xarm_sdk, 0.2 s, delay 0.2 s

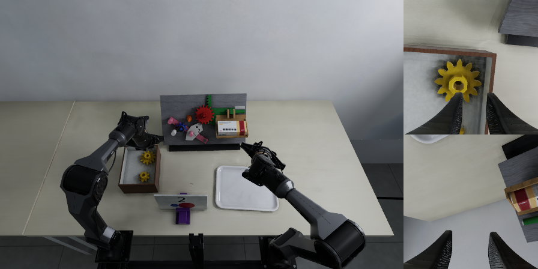R 307 -239 230, 69 -21 -70, 44 88 17, 37. L 358 212 146, 19 -3 -98, 13 -99 6, 25. Camera -168 -41 1030, 56 3 -83, 4 -100 -1
right.set_servo_cartesian([306.6, -238.7, 230.1, 166.3, 44.3, 144.0])
right.set_gripper_position(322)
left.set_servo_cartesian([358.2, 212.3, 145.9, 176.6, -10.7, 7.9])
left.set_gripper_position(217)

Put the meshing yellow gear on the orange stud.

right.set_servo_cartesian([306.7, -238.7, 230.1, 166.3, 44.3, 144.0])
right.set_gripper_position(328)
left.set_servo_cartesian([343.2, 227.1, 132.8, 179.9, -11.7, 3.7])
left.set_gripper_position(218)
